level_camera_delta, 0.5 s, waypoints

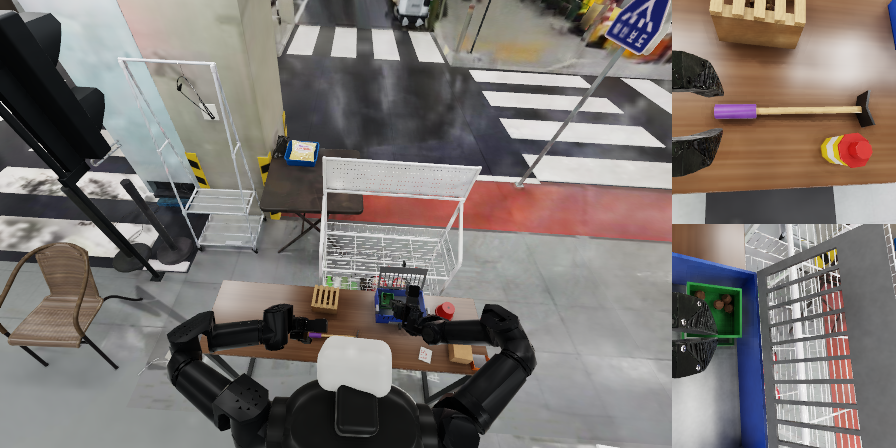R 309 1206 551, -8 74 66, 99 14 -4, 2. L -68 1216 400, 27 95 19, -4 20 -98, 33. Camera 1303, 3 77 64, 100 -3 0

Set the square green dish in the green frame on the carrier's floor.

R500501503501500500498 L500500500500500500501
